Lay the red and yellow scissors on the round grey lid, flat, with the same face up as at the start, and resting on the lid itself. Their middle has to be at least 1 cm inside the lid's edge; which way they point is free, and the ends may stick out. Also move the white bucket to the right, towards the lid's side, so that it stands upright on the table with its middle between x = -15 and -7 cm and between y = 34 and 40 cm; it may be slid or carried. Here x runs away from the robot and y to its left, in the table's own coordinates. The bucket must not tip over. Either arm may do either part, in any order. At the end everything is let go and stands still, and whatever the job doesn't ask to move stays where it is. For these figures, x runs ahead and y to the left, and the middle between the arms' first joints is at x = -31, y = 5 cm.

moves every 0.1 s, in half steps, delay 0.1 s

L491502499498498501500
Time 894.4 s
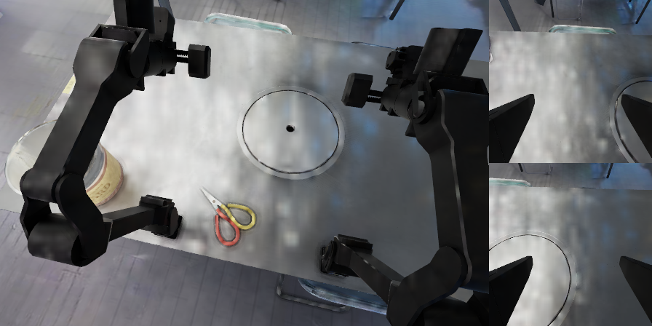C567 R576608344512570571599498485087 L462599370513567573598504480087

L466510497495492504500
L433520489489486509500
L405526479483480511500
L383530464477474512500
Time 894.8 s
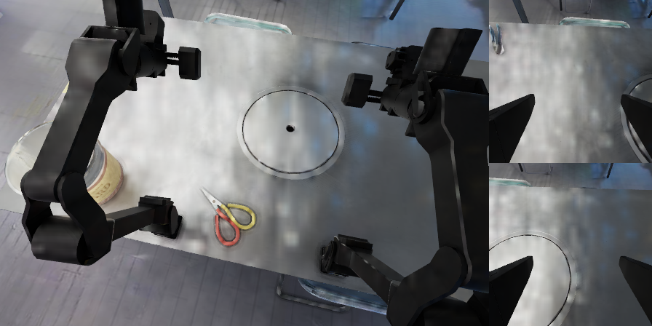C567 R575608344512570571599498485086 L452602369505571570599507487086

L370534448474470511500
L369536429471470508500
L375534413467468505500
L388532401468468500500
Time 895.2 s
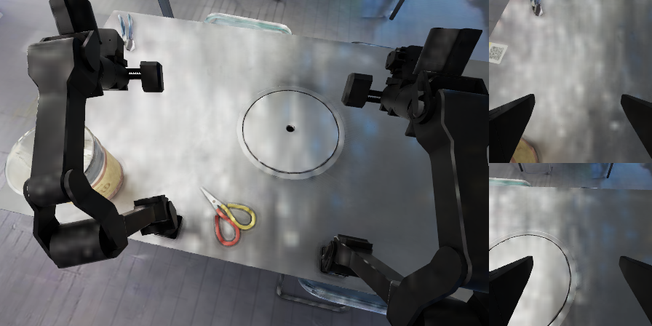C567 R575608344512570571599498485086 L423611356485585551599513508086

L407526396471470497500
L424524395472470494500
L448518405477474492500
L464514418481480491500
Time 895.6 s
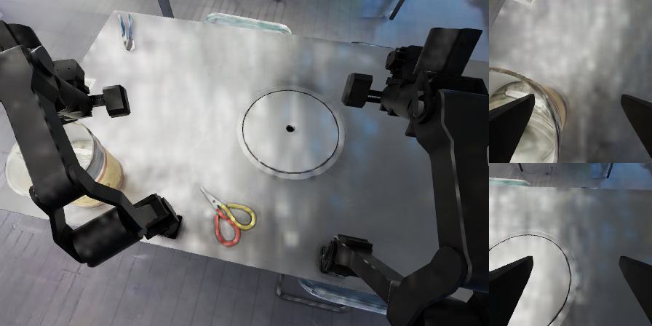C567 R575608344512570571599498485086 L405617335480593530596512526086

L477510438486486493500
L487504464492492497500
L496500486
hold
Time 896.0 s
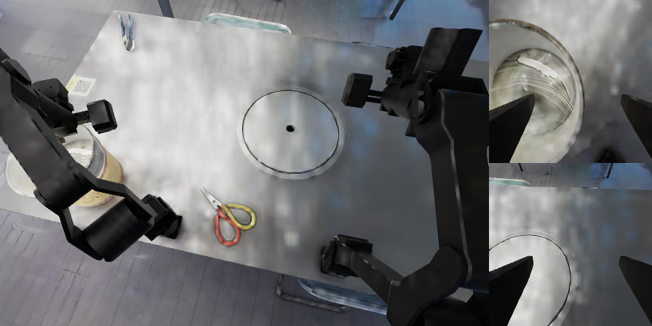C567 R575608344512570571599498485086 L402618327481596523594511531086

hold
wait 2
R493504503498498501500
R472514510493492503500
R440530518485484506500
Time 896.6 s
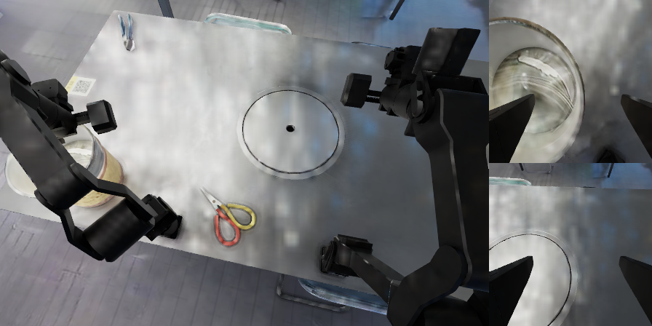C567 R573609345510571569599499487086 L402618327481596523594511531086

R410544522480476508500
R383556520474470511500
R359564511467466509500
R341572497464462506500
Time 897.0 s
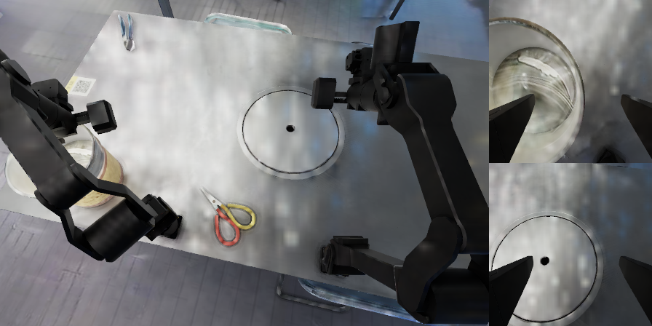C567 R555618348496581559600503503086 L402618327481596523594511531086

R325578475460458502500
R320584453457456496500
R321584429456456492500
R332584407456456488500
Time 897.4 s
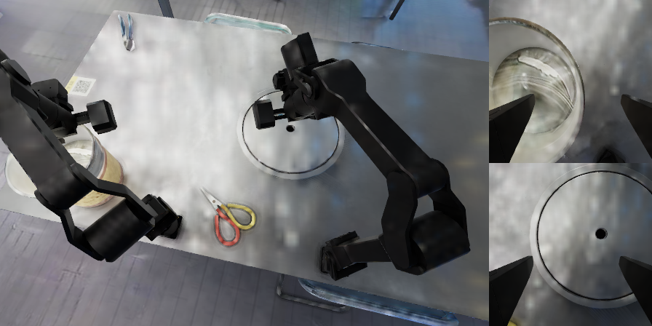C567 R519635340483594530595507530086 L402618327481596523594511531086

R348580388460456482500
R368574375463458479500
R391568372469462476500
R415560377475466476500
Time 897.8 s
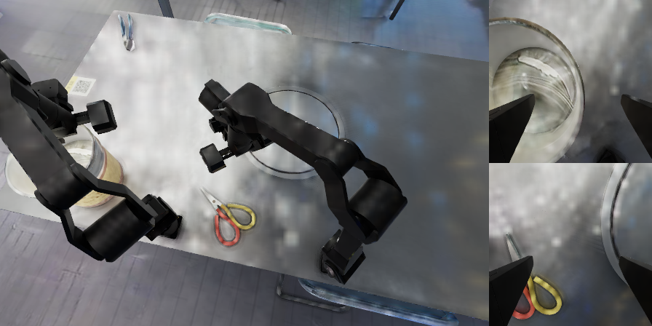C567 R491651316492600499583507555086 L402618327481596523594511531086

R436550386480470478500
R454540404485476480500
R471530430491484484500
R485518459496490491500
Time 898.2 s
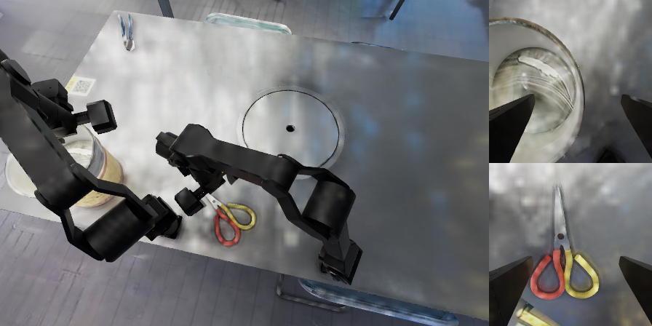C567 R479660295508599486572504569086 L402618327481596523594511531086

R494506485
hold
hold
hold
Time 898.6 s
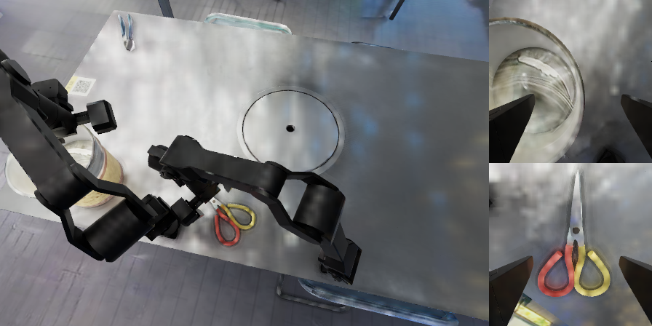C567 R478662291511598485570503571086 L402618327481596523594511531086

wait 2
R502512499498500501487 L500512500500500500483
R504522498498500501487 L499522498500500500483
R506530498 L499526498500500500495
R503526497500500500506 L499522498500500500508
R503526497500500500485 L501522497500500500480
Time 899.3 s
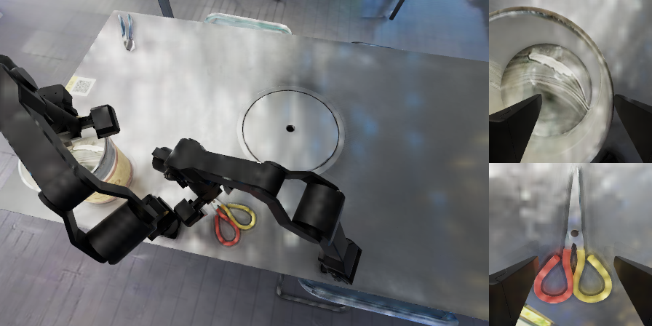C567 R479666291511598485570503571074 L402622327482596523594510531071

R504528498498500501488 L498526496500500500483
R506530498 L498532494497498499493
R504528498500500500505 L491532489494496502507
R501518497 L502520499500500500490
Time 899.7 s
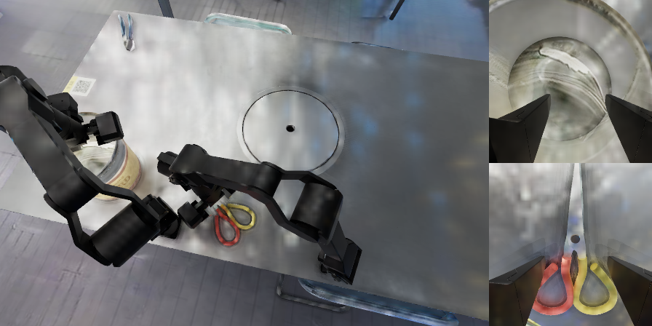C567 R480672290511598484570504571059 L402628326482596522594511531050

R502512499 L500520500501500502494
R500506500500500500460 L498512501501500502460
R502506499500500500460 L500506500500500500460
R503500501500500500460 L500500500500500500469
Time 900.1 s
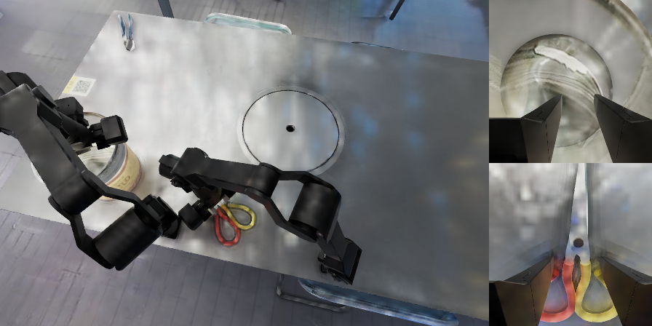C567 R480673290511598484570504571035 L402630326482596523594511531021

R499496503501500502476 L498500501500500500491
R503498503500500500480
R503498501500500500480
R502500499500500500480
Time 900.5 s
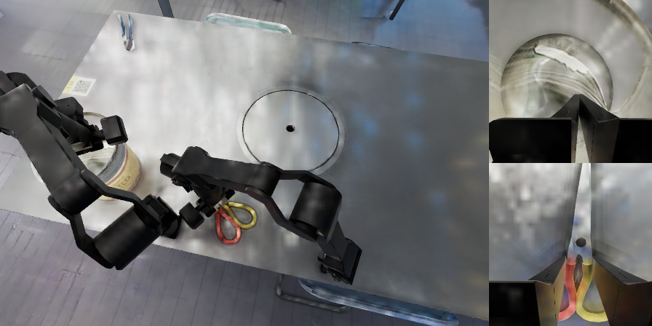C567 R480673290511598484570504571021 L402631326482596523594511531000

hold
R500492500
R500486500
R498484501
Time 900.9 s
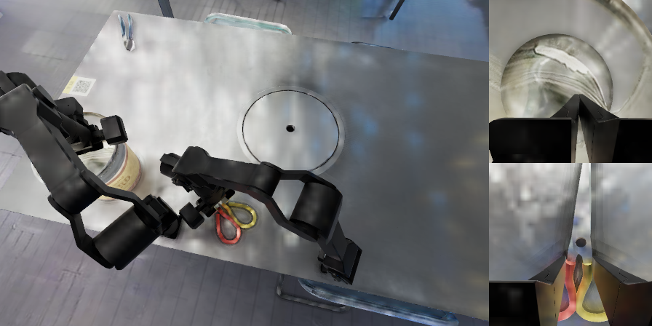C567 R480673290510598484570504571021 L402631326482596523594511531000

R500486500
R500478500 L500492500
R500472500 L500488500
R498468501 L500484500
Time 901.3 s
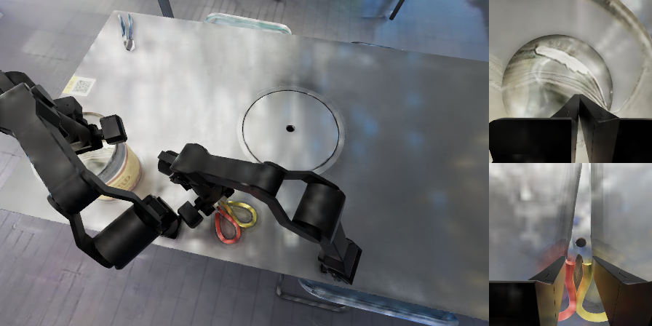C567 R480669290510598484570504571021 L402630326482596523594511531000

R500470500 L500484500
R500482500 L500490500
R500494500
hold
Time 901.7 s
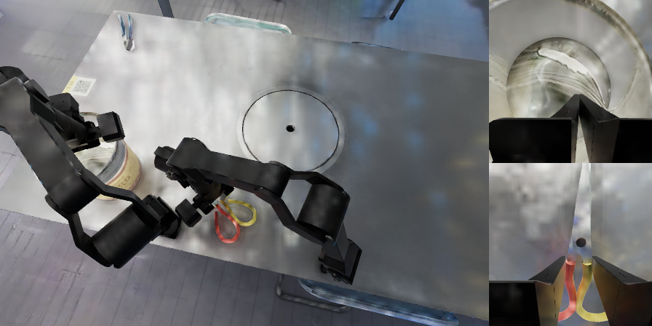C567 R480664290511598484570504571021 L402627326482596523594511531000

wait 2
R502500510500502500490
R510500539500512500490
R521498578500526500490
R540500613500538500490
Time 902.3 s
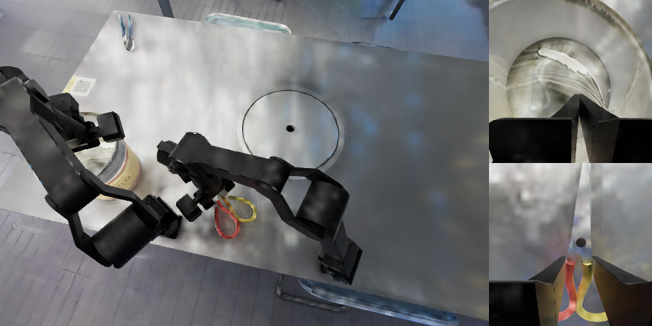C567 R481664296509598484574504567021 L402627326482596523594511531000

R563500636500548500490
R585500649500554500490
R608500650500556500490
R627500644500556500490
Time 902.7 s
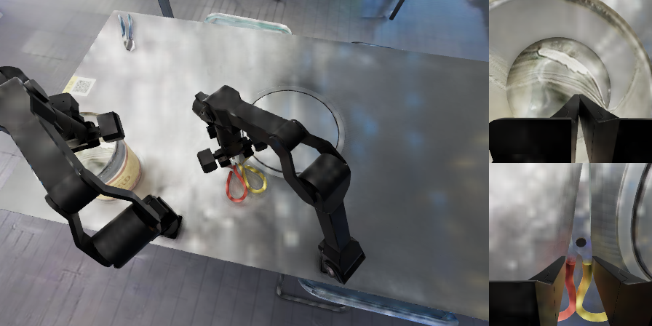C567 R497665327503598481594504535021 L402627326482596523594511531000

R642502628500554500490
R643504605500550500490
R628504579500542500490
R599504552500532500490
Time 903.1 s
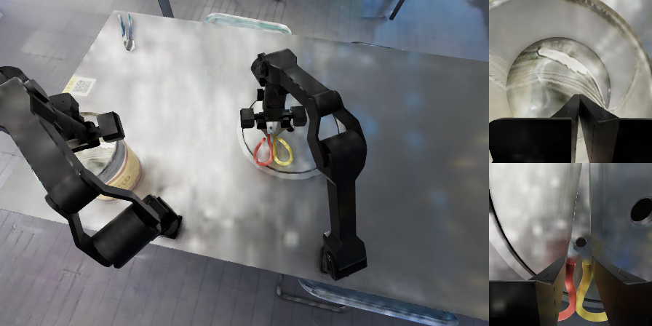C567 R525666349496598481600504499021 L402627326482596523594511531000

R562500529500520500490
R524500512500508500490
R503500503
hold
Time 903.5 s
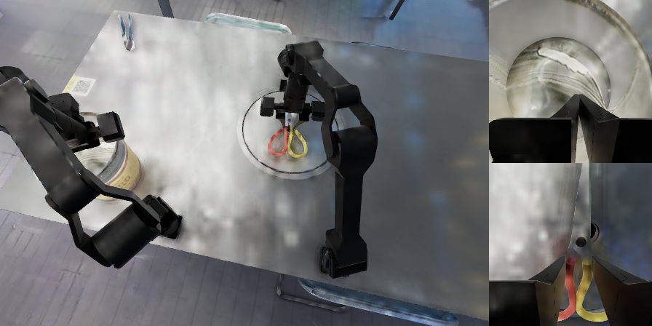C567 R533666352495598481600504491021 L402627326482596523594511531000

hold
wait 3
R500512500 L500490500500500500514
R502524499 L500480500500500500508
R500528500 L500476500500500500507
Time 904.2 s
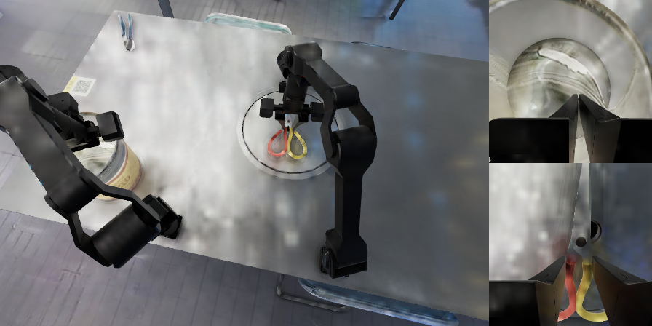C567 R533667352495598481600503491021 L402626326482596523594511531007

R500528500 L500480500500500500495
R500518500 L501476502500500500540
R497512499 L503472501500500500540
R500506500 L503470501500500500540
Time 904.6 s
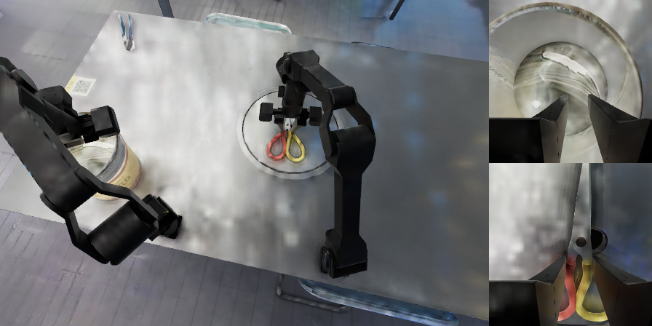C567 R533672352495598482600504491021 L402621326482596523594511531030

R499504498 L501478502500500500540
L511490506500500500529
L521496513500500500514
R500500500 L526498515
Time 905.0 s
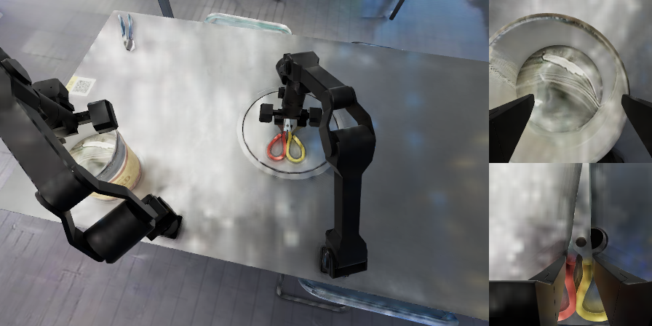C567 R533673352495598481600503491021 L404618327482596523594510531087

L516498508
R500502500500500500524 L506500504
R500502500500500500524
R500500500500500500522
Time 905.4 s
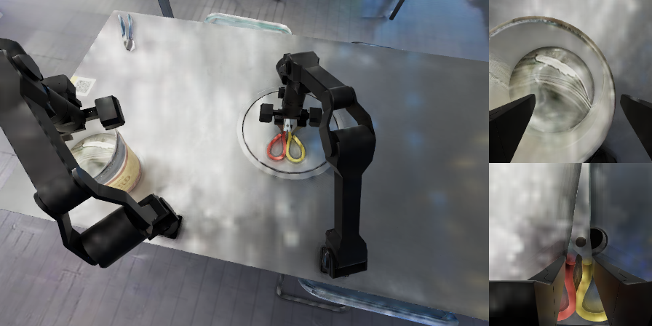C567 R533673352495598481600503491032 L406617329482596523594510532085

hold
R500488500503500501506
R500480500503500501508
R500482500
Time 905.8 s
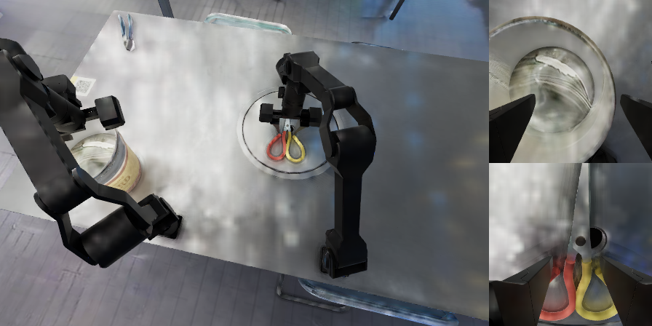C567 R533671352495598483600504491053 L406617329482596523594510532085

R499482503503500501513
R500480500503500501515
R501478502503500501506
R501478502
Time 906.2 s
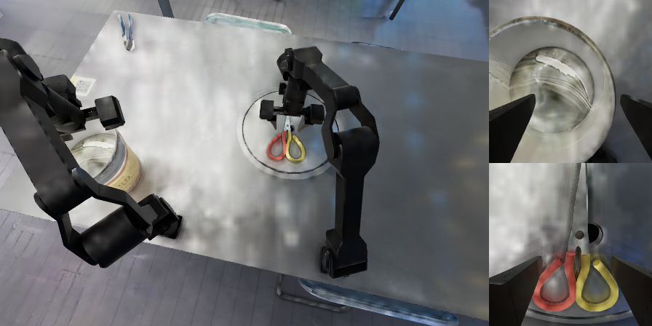C567 R533668352494598484600504491066 L406617329482596523594510532085

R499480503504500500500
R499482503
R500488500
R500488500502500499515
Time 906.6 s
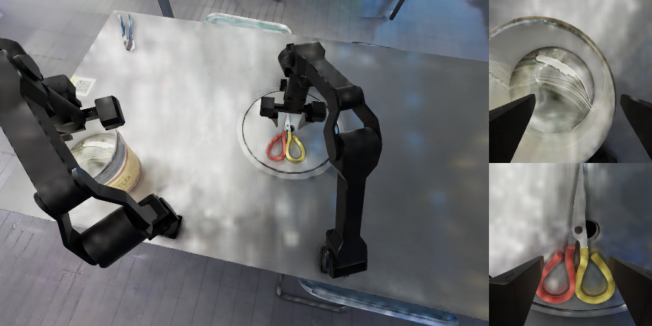C567 R533665353494599485599505491065 L406617329482596523594510532085

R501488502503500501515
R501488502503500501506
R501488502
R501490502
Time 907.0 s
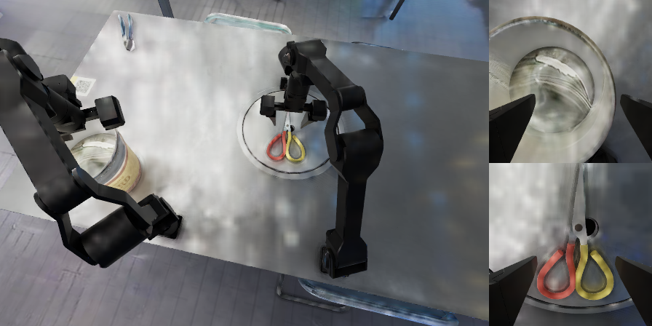C567 R533662352494599486599505492078 L406617329482596523594510532085

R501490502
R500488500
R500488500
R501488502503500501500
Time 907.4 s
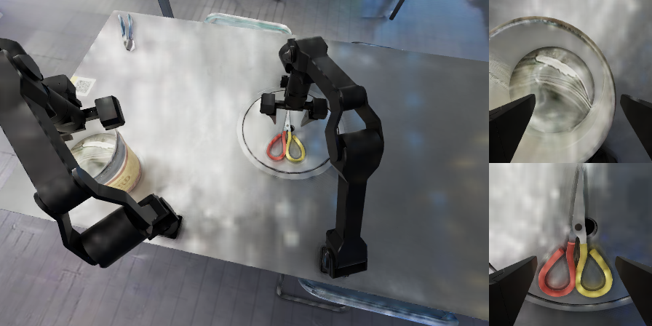C567 R533661353493599486599505491078 L406617329482596523594510532085

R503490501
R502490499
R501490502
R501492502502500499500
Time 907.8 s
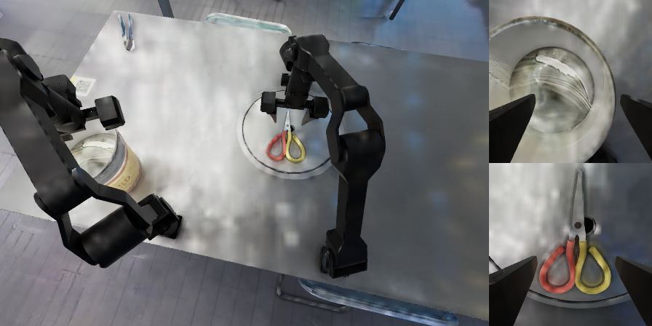C567 R533659353493599487599506491078 L406617329482596523594510532085

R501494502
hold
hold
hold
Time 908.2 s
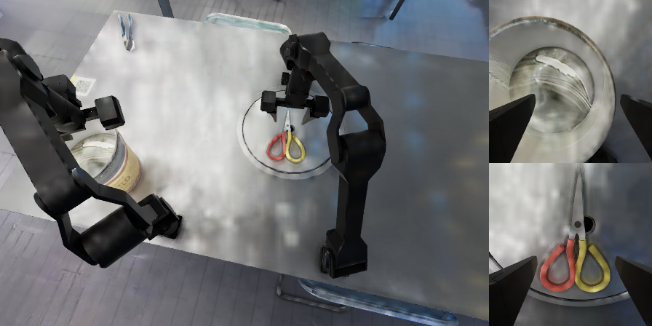C567 R533658353493599487599506491078 L406617329482596523594510532085

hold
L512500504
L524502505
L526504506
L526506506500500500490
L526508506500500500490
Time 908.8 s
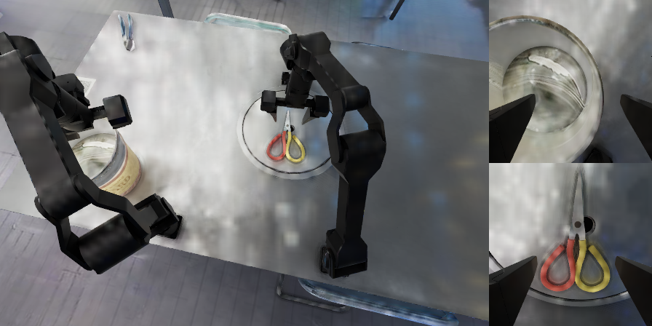C567 R533658353493599487599506491078 L411618330482596523594511531081

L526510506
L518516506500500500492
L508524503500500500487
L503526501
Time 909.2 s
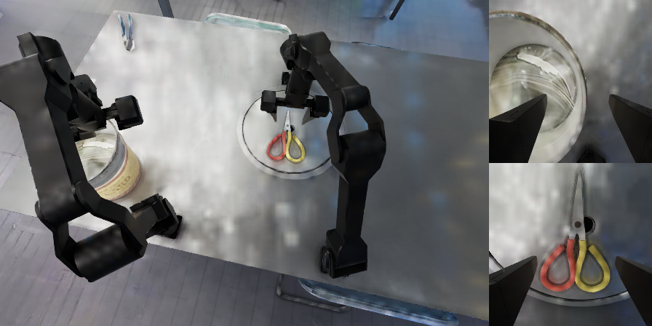C567 R533658353493599487599506491078 L415621331482596523594511531062

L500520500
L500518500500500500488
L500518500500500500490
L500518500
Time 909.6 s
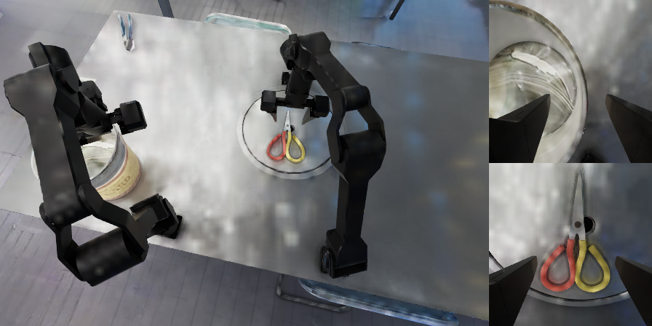C567 R533658353493599487599506491078 L415625331482596523595511531052

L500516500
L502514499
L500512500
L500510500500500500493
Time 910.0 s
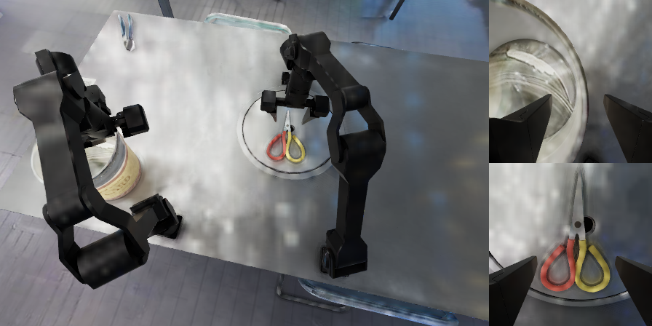C567 R533658353493599487599506491078 L415628331482596523595511531051

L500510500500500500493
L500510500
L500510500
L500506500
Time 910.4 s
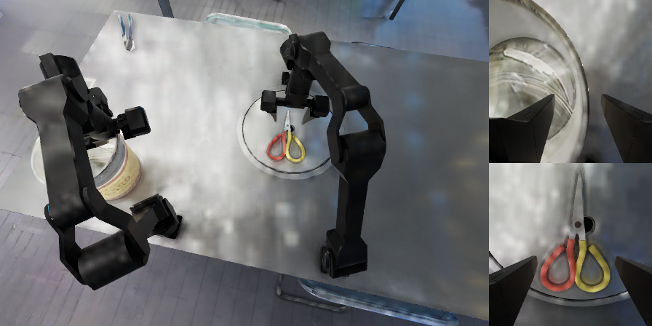C567 R533658353493599488599506491078 L415630331482596523595511531044

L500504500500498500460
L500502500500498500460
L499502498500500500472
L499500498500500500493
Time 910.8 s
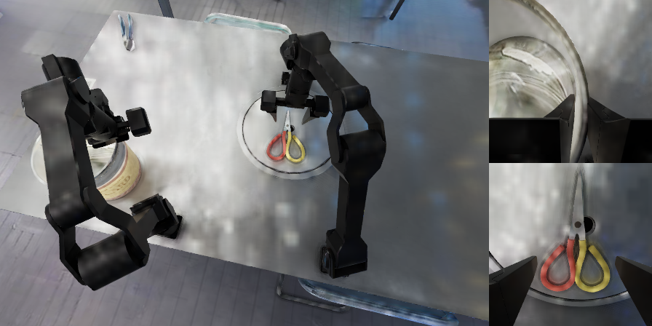C567 R533658353493599488599506491078 L415630331482596523594511531004

hold
hold
hold
hold
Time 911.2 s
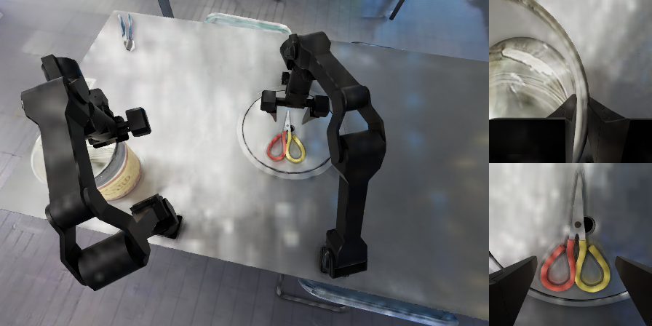C567 R533658353493599488599506491078 L415630331482596523594511531004

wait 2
L500488500
L500476500
L499478503
L499488503
L499496503
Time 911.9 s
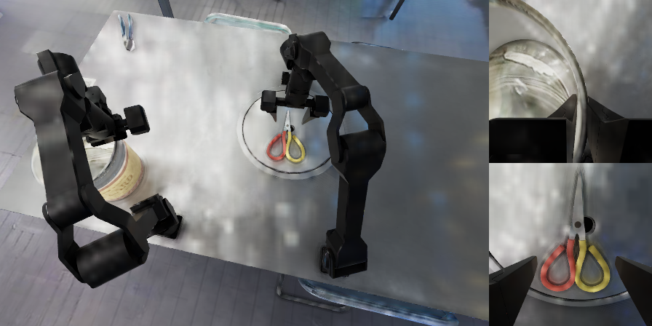C567 R533658353493599488599506491078 L416628331483596522595510531003

L499496503
L499496503
L499494503
L497494503
hold
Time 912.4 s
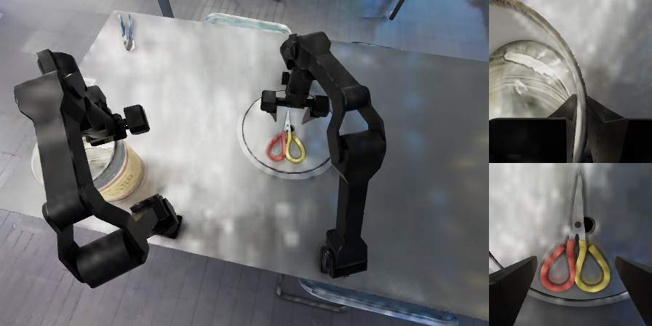C567 R533658353493599488599506491078 L415628331482596522594511531003

hold
hold
L505500502
L508500503
L513500505
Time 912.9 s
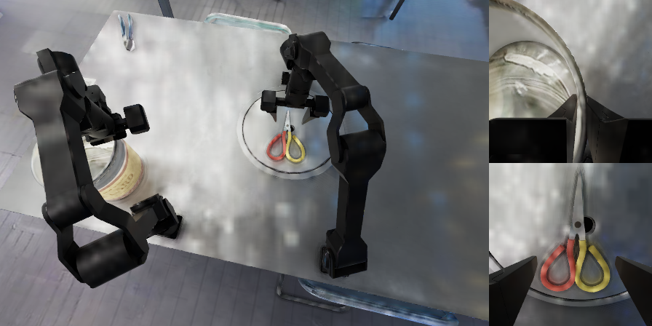C567 R533658353493599488599506491078 L416628331482596522594511531003

L515500505
L518500508
L521500509
L526500511
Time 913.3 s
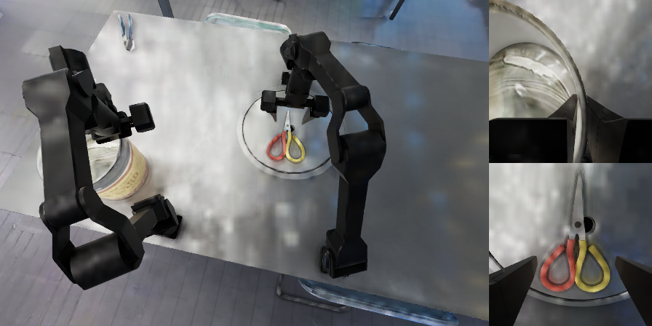C567 R533658353493599488599506491078 L419628332482596522594511531002

L529500512
L528502510
L524500512
L526500511
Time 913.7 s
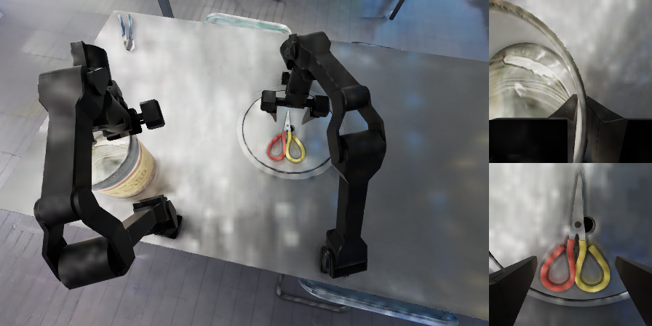C567 R533658353493599488599506491078 L424628334482596522594511531002

L526500511
L529500512
L525500513
L526500511
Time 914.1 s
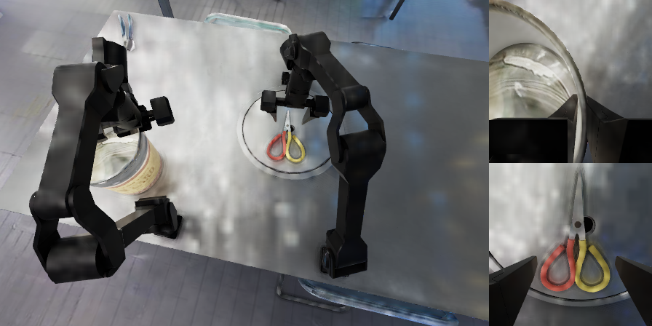C567 R533658353493599488599506491078 L430628337482596522594511531002

L526500511
L529500512
L527500513
L526500511
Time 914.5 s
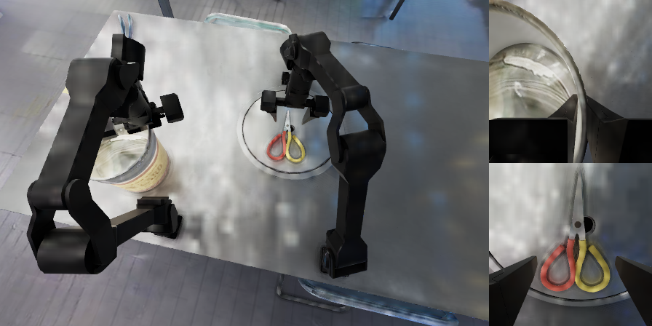C567 R533658353493599488599506491078 L436628339482596522594511531002

L527500513
L527500513
L526500511
L526502511
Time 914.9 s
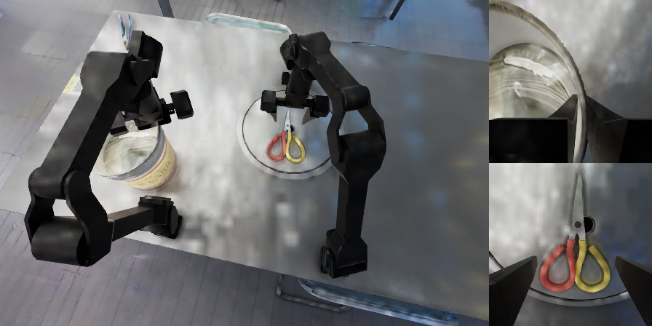C567 R533658353493599488599506491078 L441628341482596521594511531002

L526504511
L526506511
L527506513
L524508512
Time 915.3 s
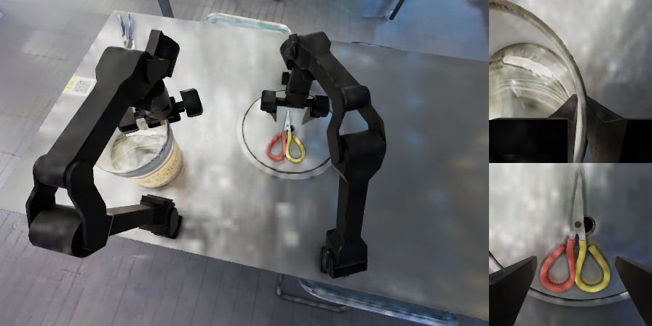C567 R533658353493599488599506491078 L446629343481596521594512531002

L522508511
L513506505500502500537
L505504502500502500537
L500504500500500500528
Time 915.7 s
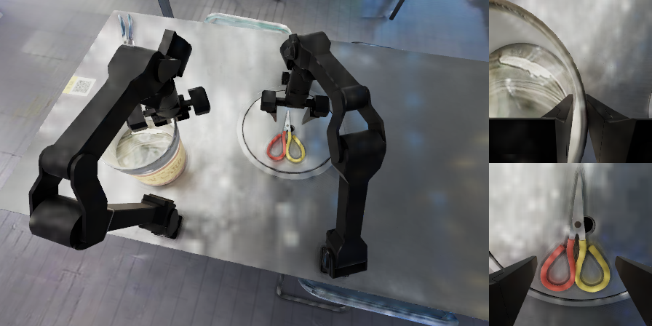C567 R533658353493599488599506491078 L449630345482596523594511531021

L498506496498500501507
L498494496496500502505
L498482496496500502508
L499474498498500501518
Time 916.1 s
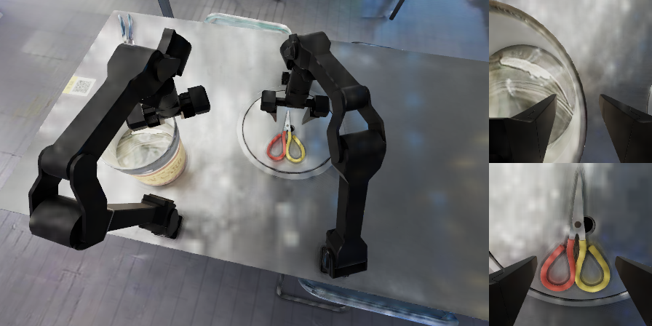C567 R533658353493599488599506491078 L449627345482596522594511531047

L500474500500500500513
L500472500500500500506
L500474500
L499474498498500501517
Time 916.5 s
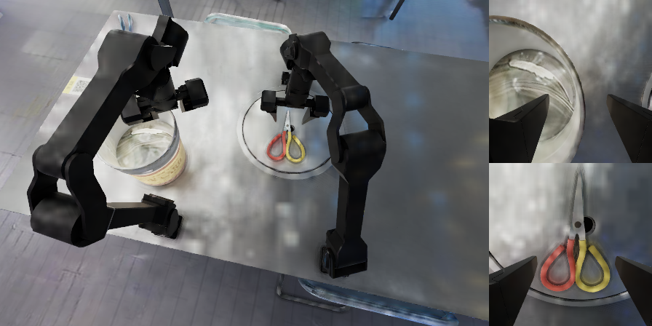C567 R533658353493599488599506491078 L449622345482596523594510531058

L499474498498500501515
L501474497498500501506
L499474498
L499486498
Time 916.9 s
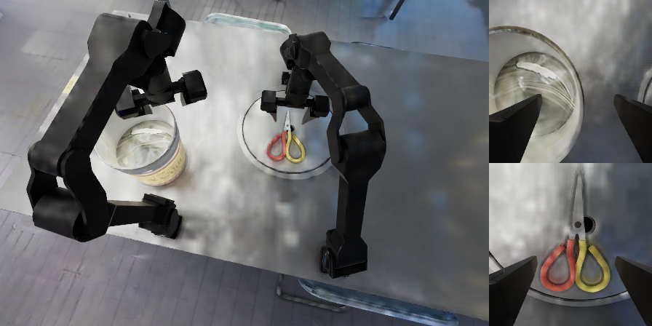C567 R533658353493599488599506491078 L449615345481596523594511531074

hold
L500504500
L500504500
L500504500
hold
